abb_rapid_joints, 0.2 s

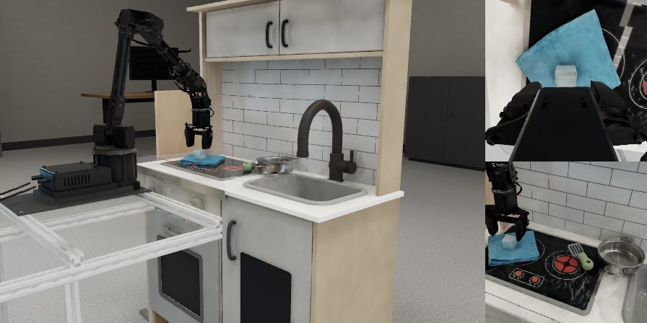R joints 19 14 20 1 56 7, 296 104 55, -1 0 -100, 20 -98 0, 54. Camera -442 -958 249, 64 75 -19, 76 -65 0
MoveAbsJ [19.2,14.4,20.1,1.4,55.8,6.7], vmax, fine, tool0;
g_MoveTo 54.2;

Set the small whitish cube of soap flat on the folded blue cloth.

MoveAbsJ [18.8,7.0,20.6,1.5,61.9,6.6], vmax, fine, tool0;
g_MoveTo 55.8;
